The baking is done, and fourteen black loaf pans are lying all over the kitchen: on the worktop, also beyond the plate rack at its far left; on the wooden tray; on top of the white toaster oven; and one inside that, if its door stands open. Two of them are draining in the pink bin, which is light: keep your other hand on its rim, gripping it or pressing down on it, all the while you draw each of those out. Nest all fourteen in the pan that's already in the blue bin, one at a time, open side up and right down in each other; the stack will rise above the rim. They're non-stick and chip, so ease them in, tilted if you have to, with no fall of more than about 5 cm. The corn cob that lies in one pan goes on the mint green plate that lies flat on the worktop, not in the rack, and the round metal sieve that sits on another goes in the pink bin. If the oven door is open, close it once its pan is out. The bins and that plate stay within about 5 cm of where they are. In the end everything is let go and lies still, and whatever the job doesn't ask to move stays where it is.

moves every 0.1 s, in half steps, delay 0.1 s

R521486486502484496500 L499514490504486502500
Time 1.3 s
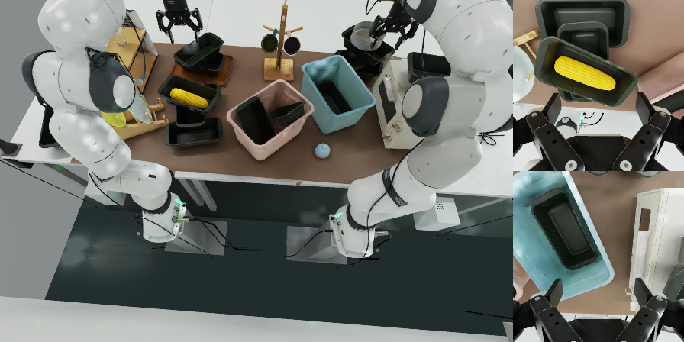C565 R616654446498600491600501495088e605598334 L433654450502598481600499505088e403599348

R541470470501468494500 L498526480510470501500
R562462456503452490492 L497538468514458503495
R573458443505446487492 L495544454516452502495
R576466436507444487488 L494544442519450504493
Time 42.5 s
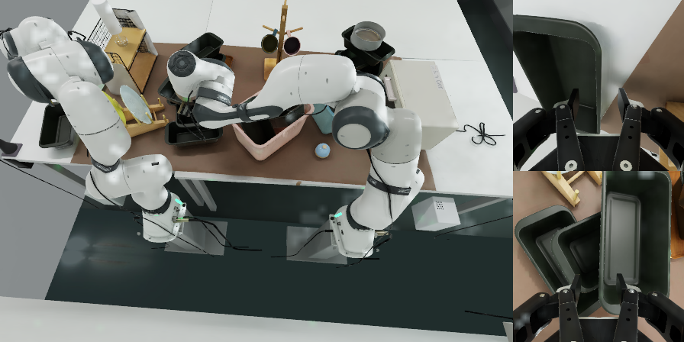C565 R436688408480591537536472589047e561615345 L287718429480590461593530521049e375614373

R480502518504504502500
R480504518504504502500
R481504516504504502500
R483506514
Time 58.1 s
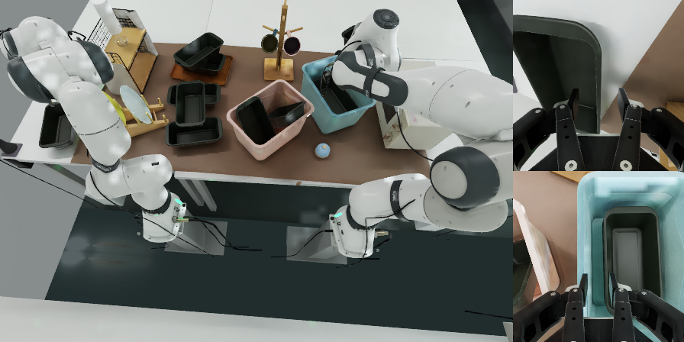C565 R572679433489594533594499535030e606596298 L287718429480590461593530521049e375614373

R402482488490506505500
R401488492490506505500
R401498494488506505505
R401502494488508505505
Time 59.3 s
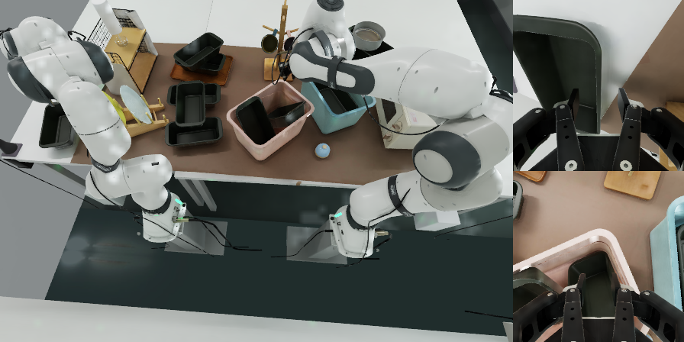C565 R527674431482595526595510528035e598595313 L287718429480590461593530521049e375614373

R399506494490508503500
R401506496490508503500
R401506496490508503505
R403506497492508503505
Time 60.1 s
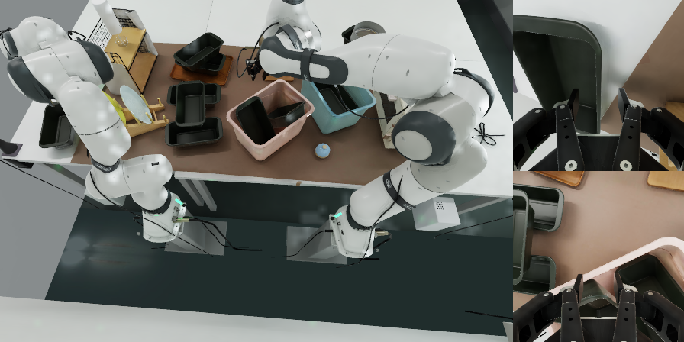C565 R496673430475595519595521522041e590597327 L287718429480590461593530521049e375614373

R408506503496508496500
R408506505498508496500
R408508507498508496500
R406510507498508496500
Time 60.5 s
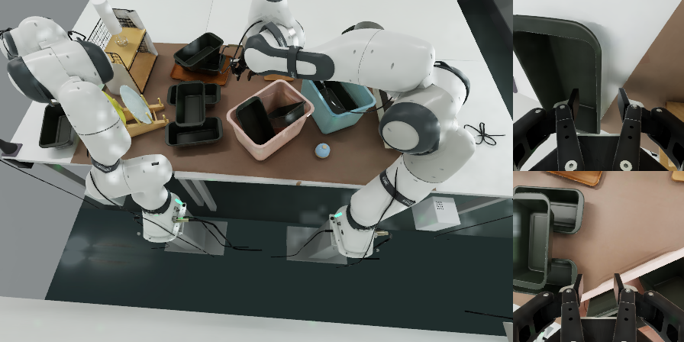C565 R484673429473595517595524519041e585600334 L287718429480590461593530521049e375614373

R406516507498506496500
R406522507498506498500
R408534507500506498505
R412544507500508496505
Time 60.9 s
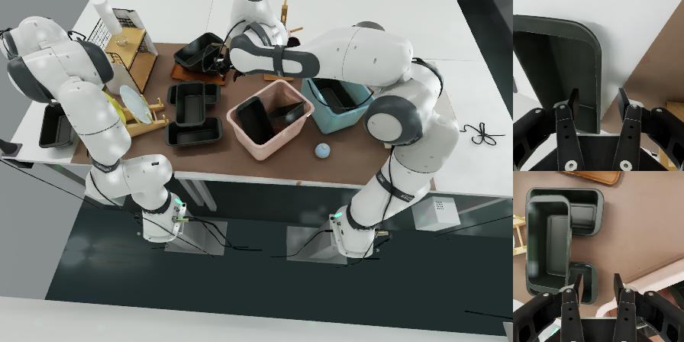C565 R468675429470594514595528516042e578605343 L287718429480590461593530521049e375614373

R416554506502508496505
R416560506502506498500
R420568508502506498500
R423570510504506500500
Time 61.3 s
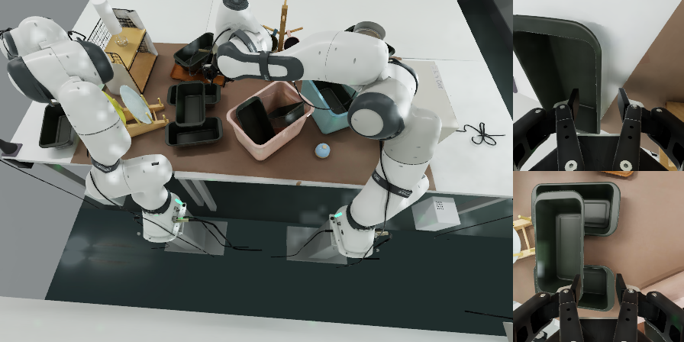C565 R458682429470595512595529513046e573610349 L287718429480590461593530521049e375614373

R445552511506506497500
R453550511508504497500
R461546512508504497500
R465546510508504497500
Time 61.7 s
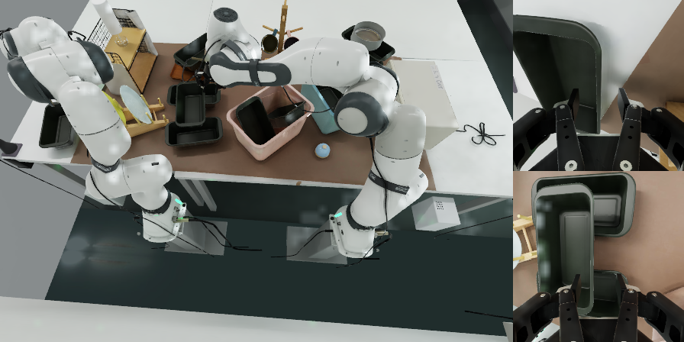C565 R449692429468594510595530511046e567617354 L287718429480590461593530521049e375614373

R473534509510504497500
R475534511510504495500
R479530510510504495500
R481528510510502495500
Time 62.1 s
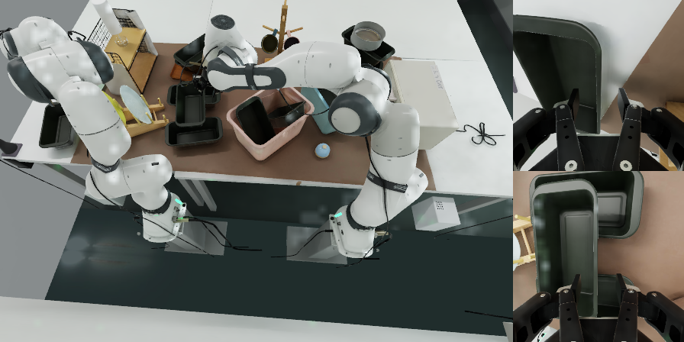C565 R447696429468594509594531510046e565619356 L287718429480590461593530521049e375614373

R481526510510502495500
R483524510512502495500
R483524508512502495500
R483524508512502495500
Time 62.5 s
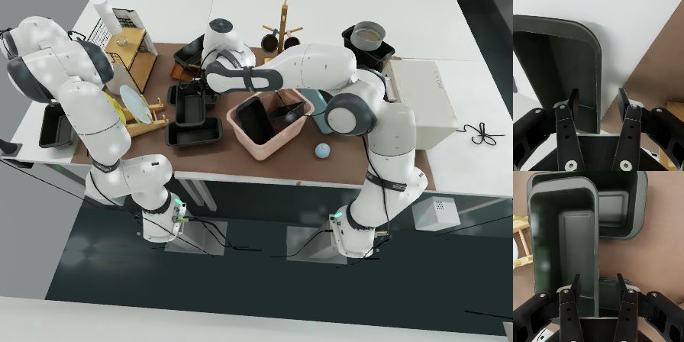C565 R445699430468594509594531510046e563621357 L287718429480590461593530521049e375614373

R485524508510502495500
R487518507510502495500
R489512507510504497500
R491508507512502497500
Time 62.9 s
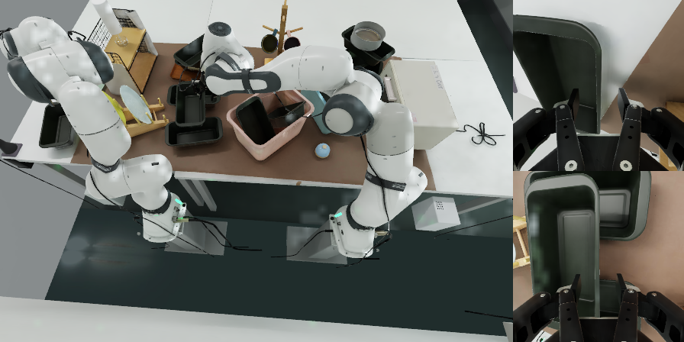C565 R444702430468594509594531510046e562623358 L287718429480590461593530521049e375614373

R492506505512502495500
R494506505512502495500
R494506505510502495500
R494504503508502495500
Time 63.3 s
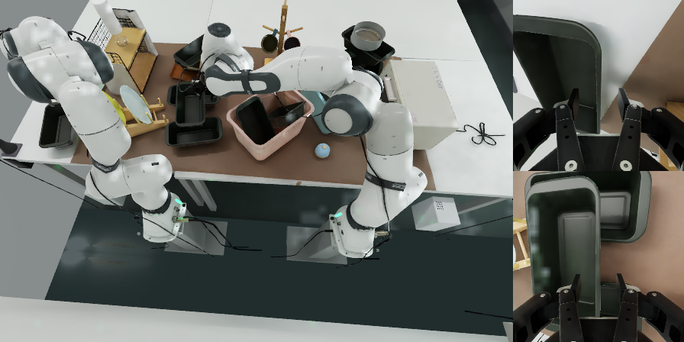C565 R443702430469594511595530510046e562623357 L287718429480590461593530521049e375614373

R496504502506502497500
hold
hold
hold
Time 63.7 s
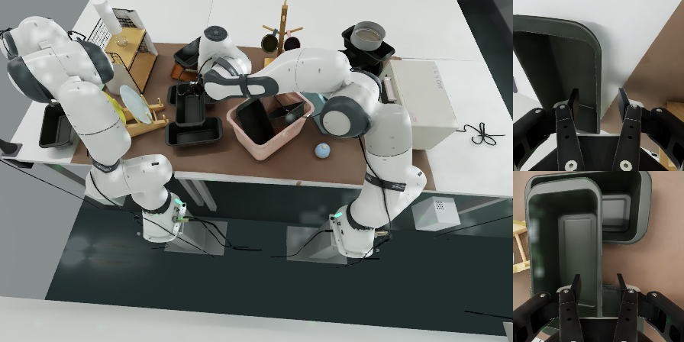C565 R443703430470594514595529510046e561623357 L287718429480590461593530521049e375614373

hold
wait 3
R494516501
R488534503
R484550506
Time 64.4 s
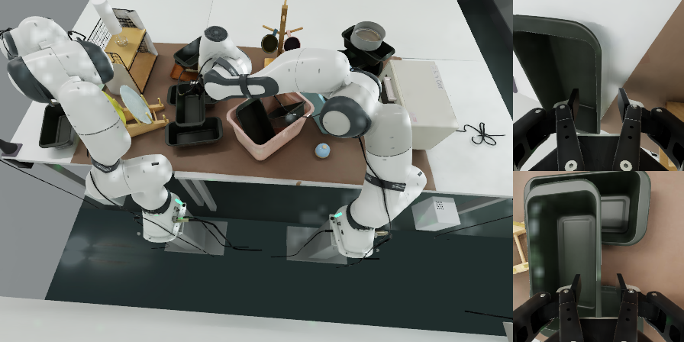C565 R443703431470594514595529510046e560624357 L287718429480590461593530521049e375614373

R481558508
R479556508
R477552508
R482532506500500500490
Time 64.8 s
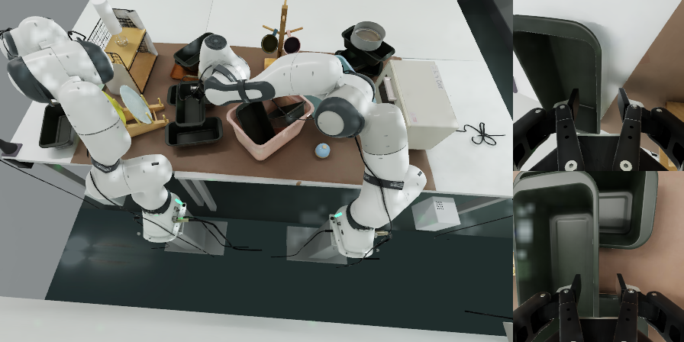C565 R441712432470594514595529510046e558627359 L287718429480590461593530521049e375614373

R486516505500500500490
R492504503500500500490
R496498502
R498498500502500498464
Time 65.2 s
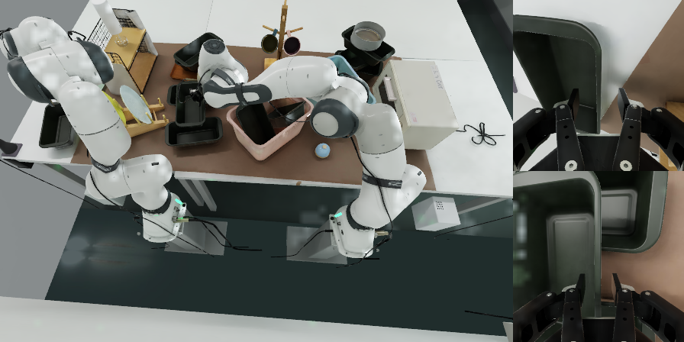C565 R439715432469594513595529510036e557630360 L287718429480590461593530521049e375614373

R500498500502500498464
R500500500500500498465
R500500500500500498483
R502502500500500498492
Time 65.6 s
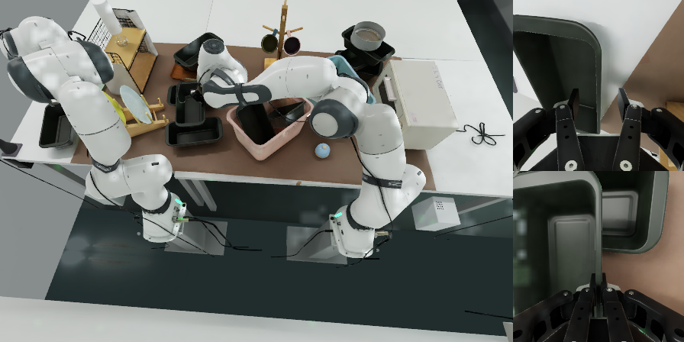C565 R439715432469594514595529510008e556630360 L287718429480590461593530521049e375614373

R502502500500500498492
R504476498500500498492
R506450497
R510426499
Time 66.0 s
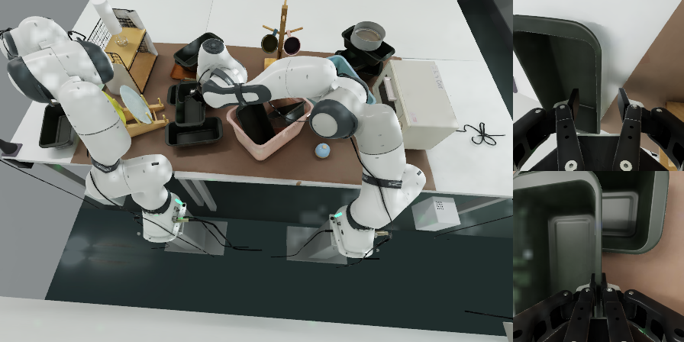C565 R439714433470594514595529510008e556630360 L287718429480590461593530521049e375614373

R516406496
R528396495
R537392492498498498492
R547396491
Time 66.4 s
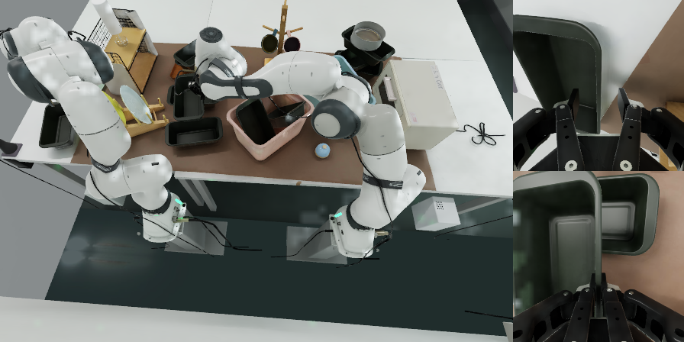C565 R440704434471594516596528510008e557628359 L287718429480590461593530521049e375614373

R556400493496494498492
R559404490494494501492
R561406488494492501492
R561408482492490501492
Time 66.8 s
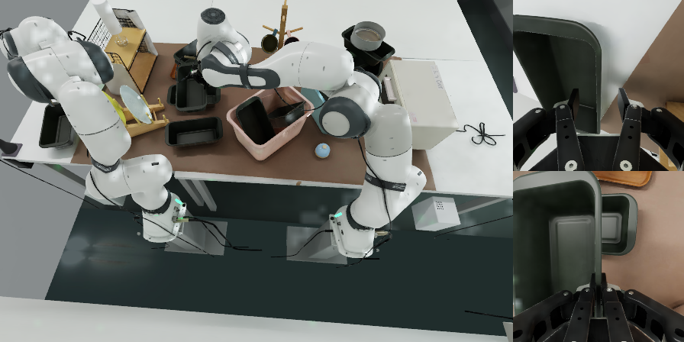C565 R447690436474595518596525509008e561622356 L287718429480590461593530521049e375614373

R560410478492488501492
R560410476492488503492
R560412476492488503492
R566418477492488503492
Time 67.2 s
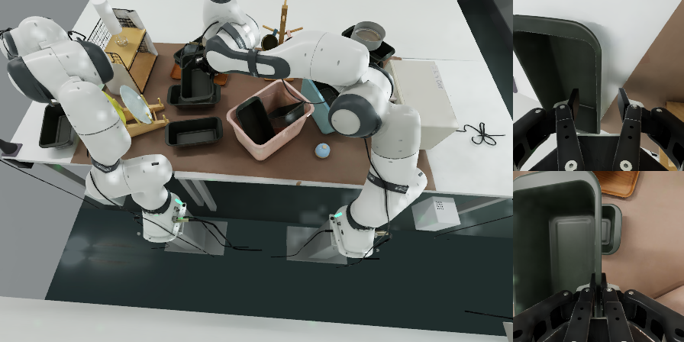C565 R456676438475595517597523511008e566617354 L287718429480590461593530521049e375614373

R572422477492488501492
R580434478492488501492
R586444477492488501492
R592460477494488499492
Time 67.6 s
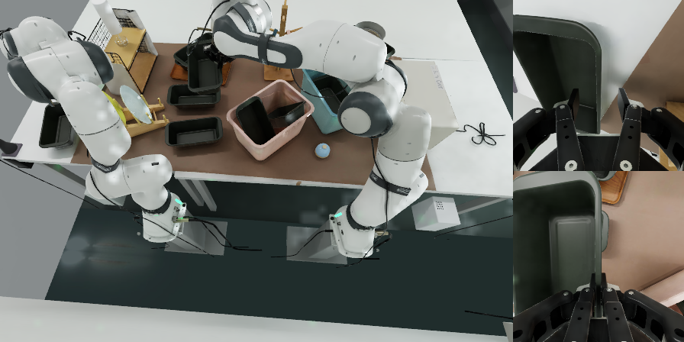C565 R464667440476596517597522512008e570613351 L287718429480590461593530521049e375614373

R600472474494488499492
R604482472494488499492
R606486471494488499492
R608490471494488499492
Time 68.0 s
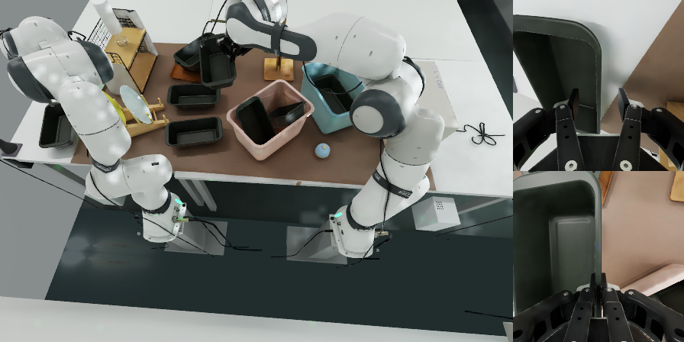C565 R479662442479596516597519515008e577608348 L287718429480590461593530521049e375614373

R610490471494488499492
R610492473496488498492
R610494473496488498492
R608496471496488498492
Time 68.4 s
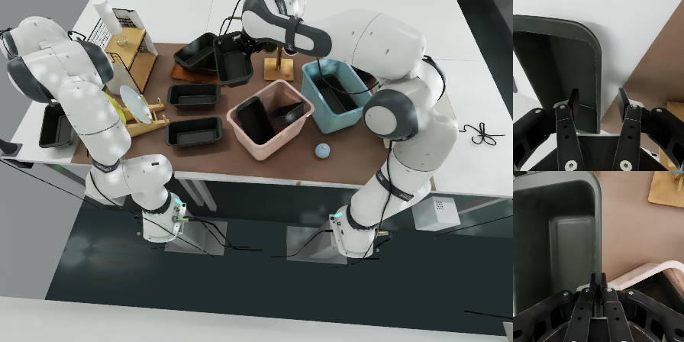C565 R492661444481597516597516517008e582604344 L287718429480590461593530521049e375614373

R606496471496488500492
R604496472496488500492
R604496472496488500492
R604496472496490500492
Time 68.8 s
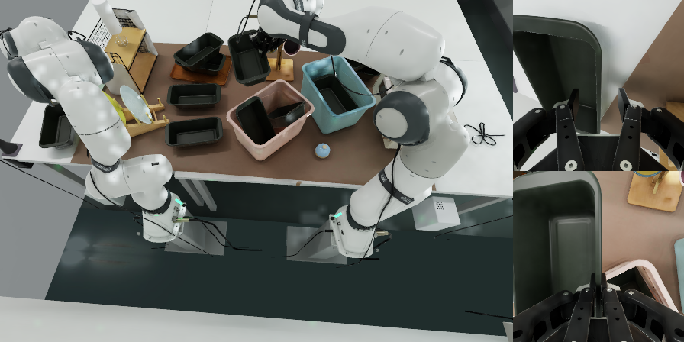C565 R507660446484597516597513520008e587601339 L287718429480590461593530521049e375614373

R602496470496490500492
R602498470496490500492
R600498470496488502492
R600498470496488502492
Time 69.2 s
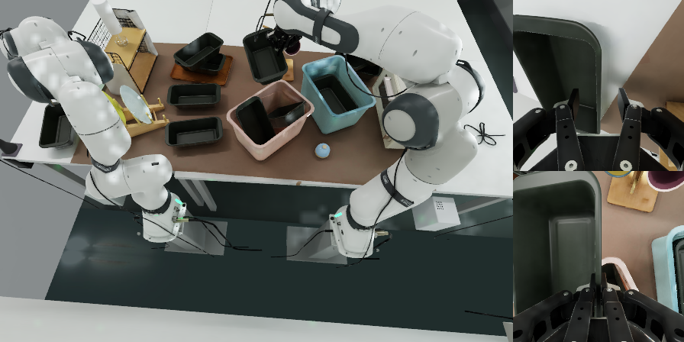C565 R523659448487598516597509522008e592599334 L287718429480590461593530521049e375614373

R598498470496488502492
R598498470496490502492
R596498470496490502492
R594500471496488502492
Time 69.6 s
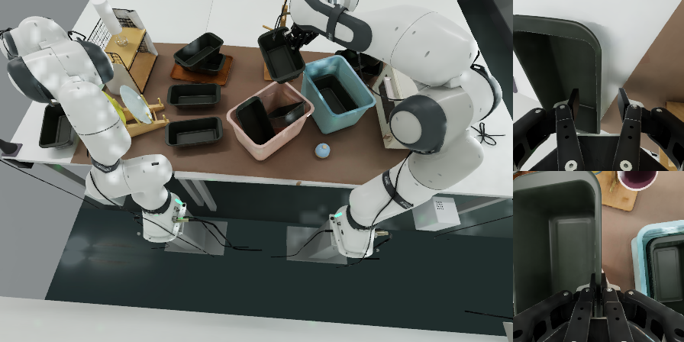C565 R537659449490598516597506524008e594597331 L287718429480590461593530521049e375614373

R592500471496488502492
R592500471496488504492
R592500473496488504492
R590502473498488504492
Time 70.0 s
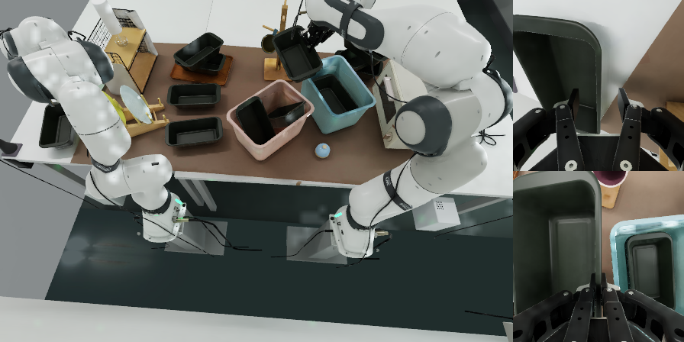C565 R553658451492599515596503527008e597596328 L287718429480590461593530521049e375614373

R590504473498490504492
R588508471498490502492
R586512473498488502492
R586518473498488502492
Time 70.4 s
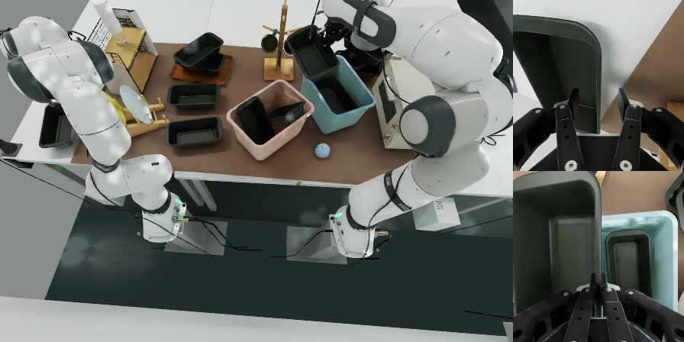C565 R568658452494599515596501529008e599596326 L287718429480590461593530521049e375614373

R588522475500488502492
R588526477502488502492
R589526481502488502492
R558520480504490502492
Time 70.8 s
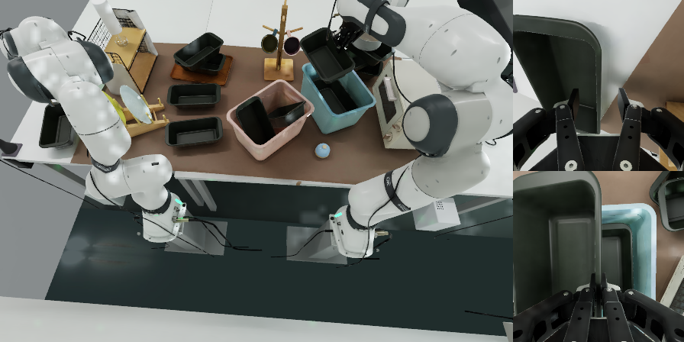C565 R582661453495599514595500532008e601596325 L287718429480590461593530521049e375614373

R552518481504490502492
R546516479504490502492
R548516479504490502492
R538512478504492502492
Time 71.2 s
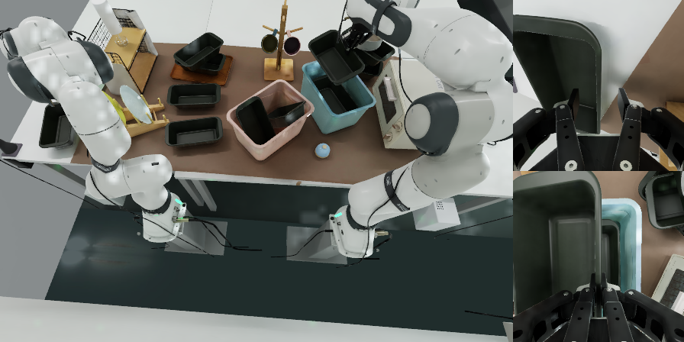C565 R589663454496599514594499533008e602596325 L287718429480590461593530521049e375614373

R534510479504492502492
R530510479504492500492
R528508479504492500492
R526508479504492500492
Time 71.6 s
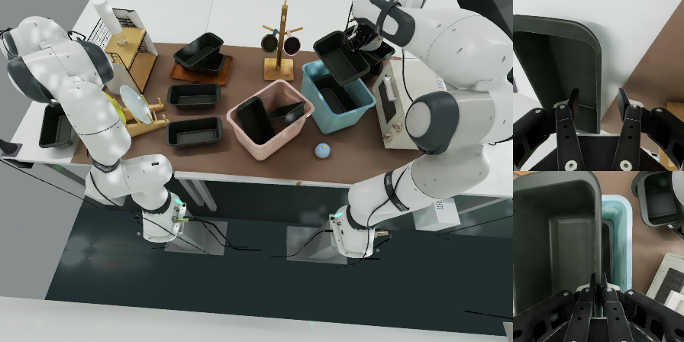C565 R594665454496599514594499534008e603596325 L287718429480590461593530521049e375614373

R526508479504492500492
R524510480504492500492
R524510480504492500492
R524510480504492500492
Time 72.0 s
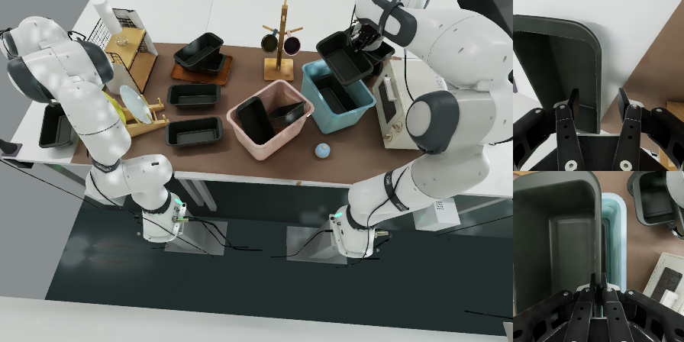C565 R597665455496599514594498534008e603596325 L287718429480590461593530521049e375614373

R518508478504492500492
R514506479504492500492
R508506479504492502492
R506504477504492502492
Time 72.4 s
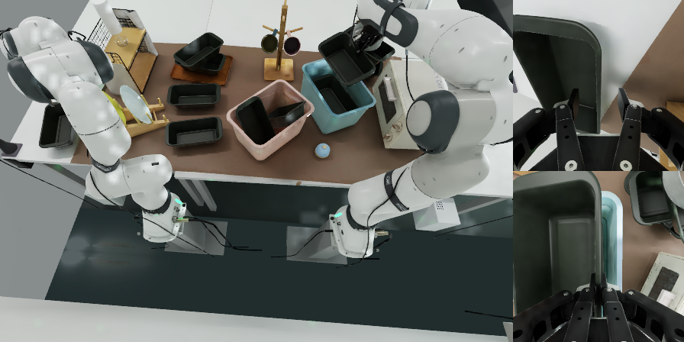C565 R599666455497599514594498534008e603596325 L287718429480590461593530521049e375614373

R506504477504492502492
R506504477504492502492
R504504476502494502492
R500506478
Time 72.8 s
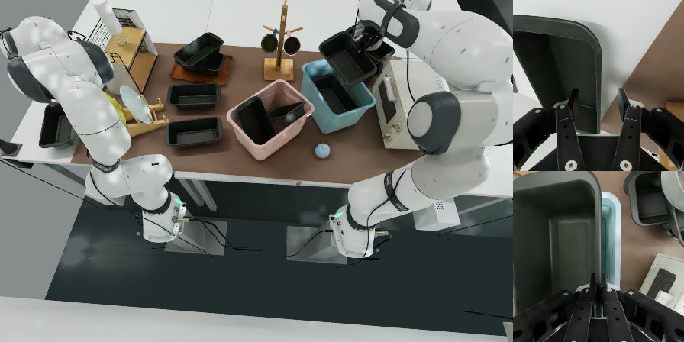C565 R600665454497599516593497536008e603595323 L287718429480590461593530521049e375614373

R494506484
R491506495
R492504503
R493502507
